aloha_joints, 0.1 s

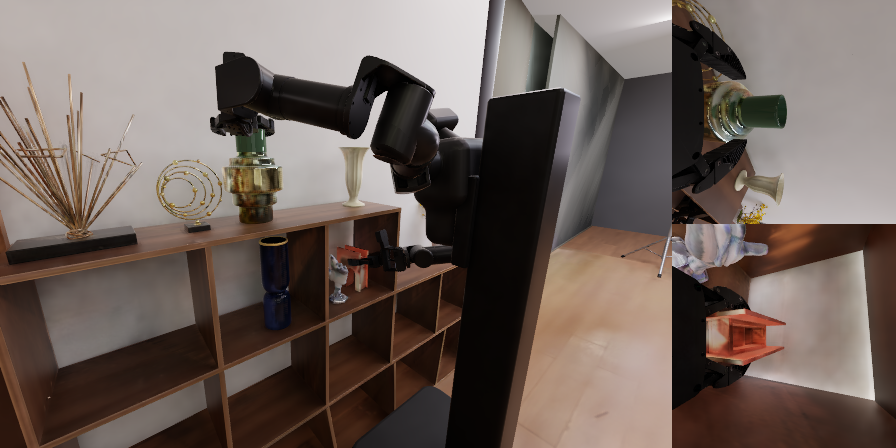R joints 7 -10 45 -98 -7 3 -37, 427 27 137, 95 16 -25, 16 -99 0, 67. L joints 101 47 119 -105 97 20 -53, 330 542 677, 89 -43 -17, -44 -90 0, 105. Camera -498 862 614, 76 -60 -24, -62 -79 0
[1.764, 0.813, 2.078, -1.825, 1.692, 0.343, -0.920, 1.00, 0.125, -0.182, 0.790, -1.708, -0.129, 0.054, -0.640, 0.64]

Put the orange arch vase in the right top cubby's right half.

[1.764, 0.813, 2.078, -1.825, 1.692, 0.343, -0.920, 1.00, 0.126, -0.175, 0.793, -1.695, -0.117, 0.033, -0.648, 0.79]
